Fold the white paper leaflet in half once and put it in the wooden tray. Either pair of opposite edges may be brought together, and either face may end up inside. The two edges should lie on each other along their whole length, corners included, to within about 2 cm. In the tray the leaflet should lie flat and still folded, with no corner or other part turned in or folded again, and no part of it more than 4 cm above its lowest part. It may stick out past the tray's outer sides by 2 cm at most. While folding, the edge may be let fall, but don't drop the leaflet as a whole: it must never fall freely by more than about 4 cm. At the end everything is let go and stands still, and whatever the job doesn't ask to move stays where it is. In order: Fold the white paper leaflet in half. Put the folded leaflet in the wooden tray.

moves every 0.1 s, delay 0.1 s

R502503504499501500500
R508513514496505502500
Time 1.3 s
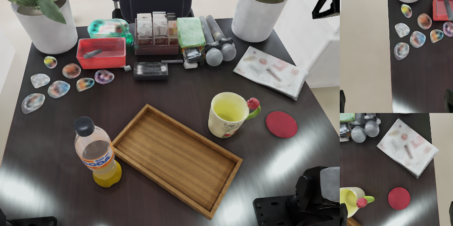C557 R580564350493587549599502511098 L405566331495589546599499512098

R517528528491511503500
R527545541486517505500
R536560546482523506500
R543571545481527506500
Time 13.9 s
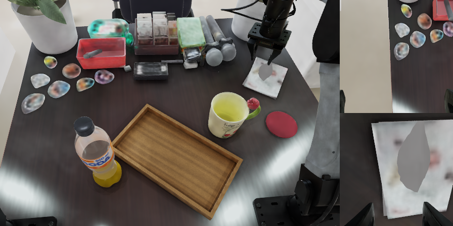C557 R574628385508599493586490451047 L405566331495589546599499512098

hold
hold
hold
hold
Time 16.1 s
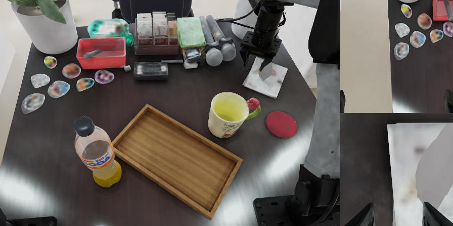C557 R571637387508600497588491453047 L405566331495589546599499512098

R501516498496500499500
R501510500
R501504501
R501504501
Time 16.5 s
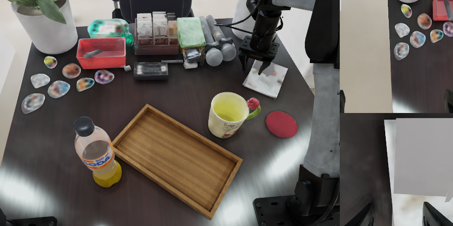C557 R571640386508599494588490453047 L405566331495589546599499512098

R501503501
R501503501
R501503501
R501503501
R501503501
R501502501
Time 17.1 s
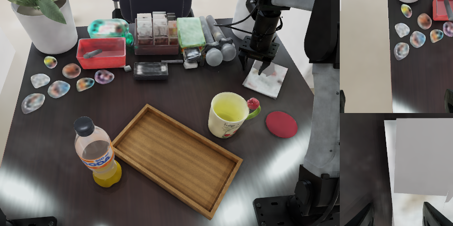C557 R571640386509599493587489453047 L405566331495589546599499512098

R501502501
R501503501
R501503501
R501502501
R501503501500500500460
R501503501500500500460
R496503502501500503474
R497504499500500503491
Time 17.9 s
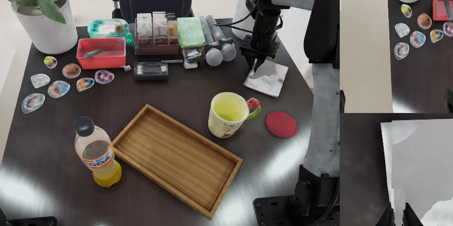C557 R572639387511599494587487453009 L405566331495589546599499512098

R497504499500500503491
R498504498500500503491
R498493498
R498482498
R498464499
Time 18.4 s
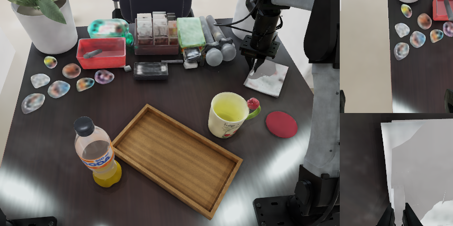C557 R572639387511599494587487453009 L405566331495589546599499512098

R498448502
R498434506504500502492
R498428507505500502492
R498447506505500502492
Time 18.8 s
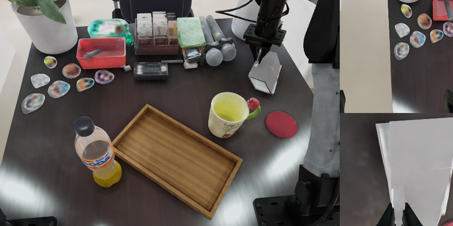C557 R571623386511599490587486453009 L405566331495589546599499512098

R498471506505500502492
R499489500
R499492498
R499489498
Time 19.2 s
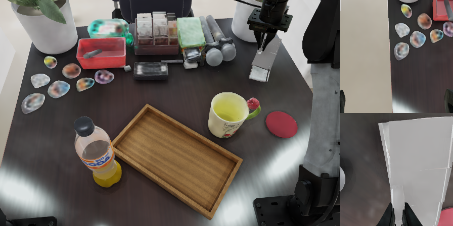C557 R571618388510599493587488453009 L405566331495589546599499512098

R499488498
R499489499
R499489500503500502492
R500489500503500501492
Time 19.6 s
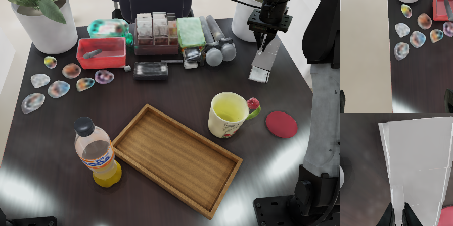C557 R571618387509599492587488453009 L405566331495589546599499512098

R500490500
R501490500
R501491500
R501495500
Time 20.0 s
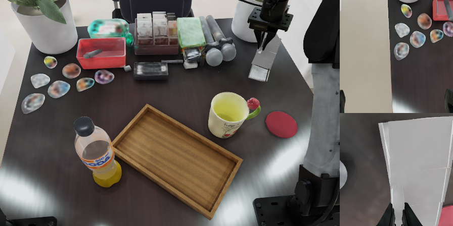C557 R571616387509599494587490453009 L405566331495589546599499512098

hold
R500502499
R500502499
R500502499
R500502499
R500502500
R501502499
R501502500
R500502500
R500502499
R499486499503495500492
R499469498507491501492
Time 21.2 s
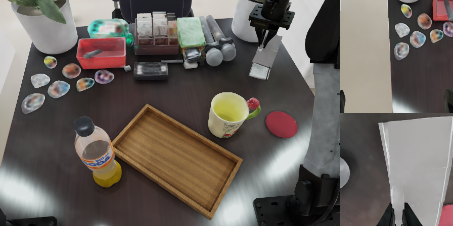C557 R571615387509600495588490453009 L405566331495589546599499512098

R499450498512486501492
R498436497516482501492
R496432494517480500492
R494434493517479499492
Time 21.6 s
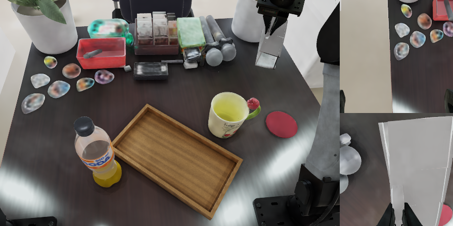C557 R571598386507599511594497465009 L405566331495589546599499512098

R487437486514478498492
R480439479512477498492
R474455473509479499492
R472470470506481500492
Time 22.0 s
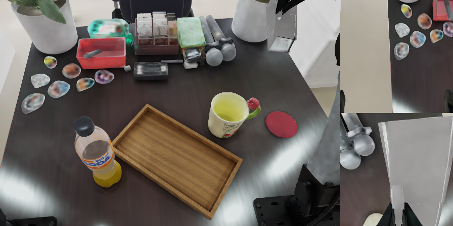C557 R566580379505597524599499485009 L405566331495589546599499512098

R473484466502484500492
R472495467499485500492
R472501467497485500492
R471501466497485500492
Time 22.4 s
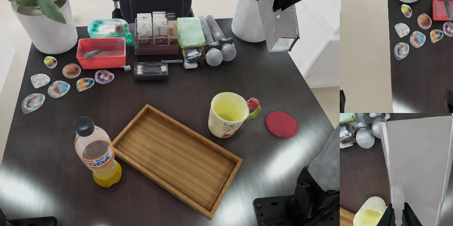C557 R558575367502597525600498501009 L405566331495589546599499512098

R480501477499489500492
R480500476499490501492
R479501473498489501492
R473501467498487501492
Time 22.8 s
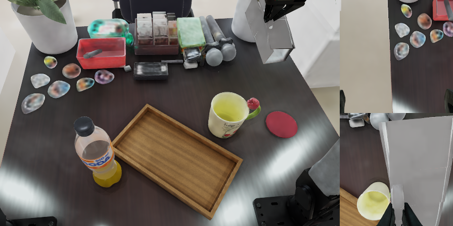C557 R552575358499597523599498513009 L405566331495589546599499512098

R480501477499490501492
R481501475499490501492
R479502472498489501492
R474502466498487501492
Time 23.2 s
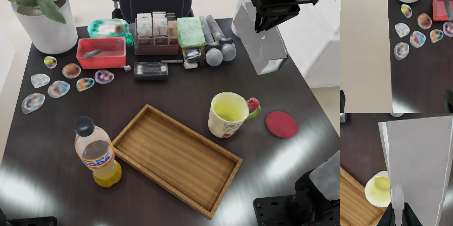C557 R545575349495598522597499525009 L405566331495589546599499512098

R481501476499491501492
R482501474498492501492
R480503471497491501492
R475504464497489501492
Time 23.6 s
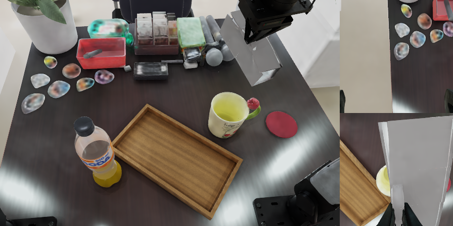C557 R538574340492598520593500538009 L405566331495589546599499512098

R483502474498493502492
R483502474498494502492
R480503471497493502492
R475504464497490502492
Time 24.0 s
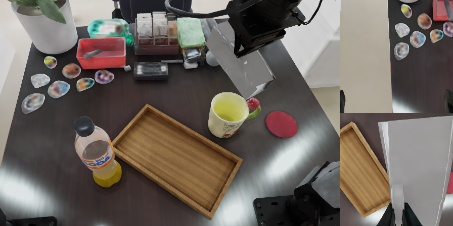C557 R532574330488597519587502548009 L405566331495589546599499512098

R483503475497494501492
R483507475497494500492
R481511472496493499492
R477514465495490498492
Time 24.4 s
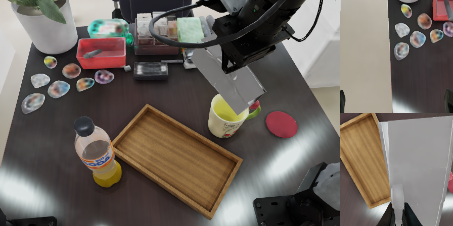C557 R526576320485598514581503558009 L405566331495589546599499512098

R478521469494490496492
R480528473493490494492
R483531479493492493492
R486538485493491491492
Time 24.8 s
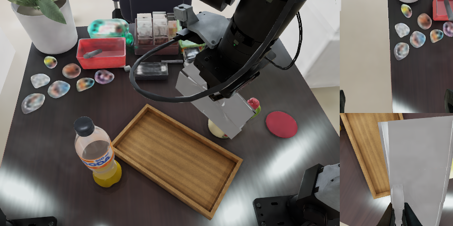C557 R521582310489599508573502569009 L405566331495589546599499512098

R489545490493490489492
R492545492493490488492
R494546494495488491492
R495547495496486495492
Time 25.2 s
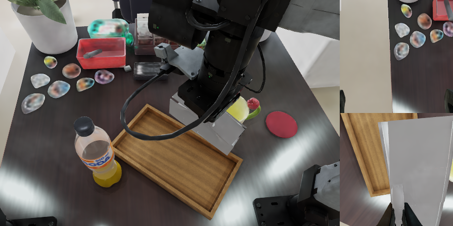C557 R518595308498600503567499574009 L405566331495589546599499512098

R498549495496485496492
R500534495497488496492
R500534496497492497492
R498539497498495498492
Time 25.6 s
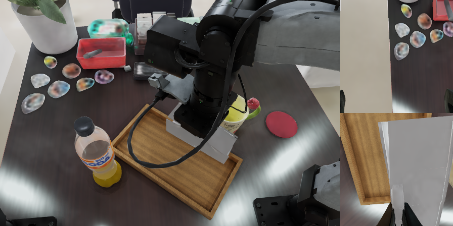C557 R518606308499600502558499581009 L405566331495589546599499512098

R500547496498497497492
R502534496497498497492
R500535493497498497492
R496540491498498498492
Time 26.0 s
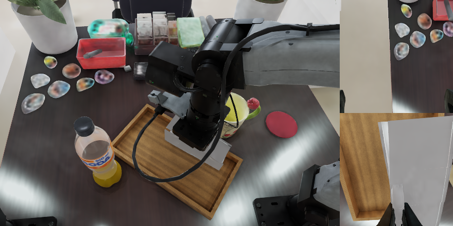C557 R518617308498600502557499582009 L405566331495589546599499512098

R497540489497499497492
R494532481497500495492
R489522476497501496492
R488519474498502497492
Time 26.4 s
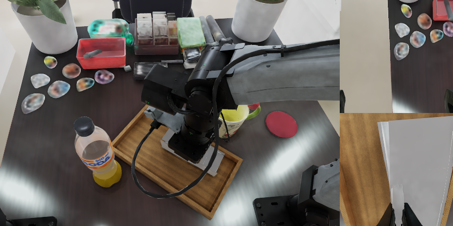C557 R515626304499600502554499584009 L405566331495589546599499512098

R493515482498503497492
R495516486498503497492
R496518489498503497492
R496519488498503497492
